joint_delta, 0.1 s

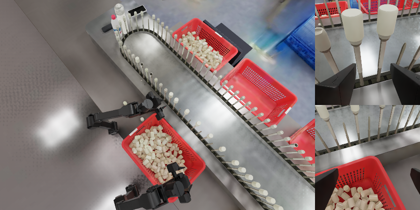R joints 0 83 114 -69 0 0, 355 -235 410, 78 0 -63, 0 -100 -1, 86. L joints -8 75 75 -28 -12 -6, 407 210 326, 89 9 -46, 9 -100 -2, 40. Camera 241 -93 1342, 12 29 -95, 93 -36 1

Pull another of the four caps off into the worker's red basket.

L553550572512526509500
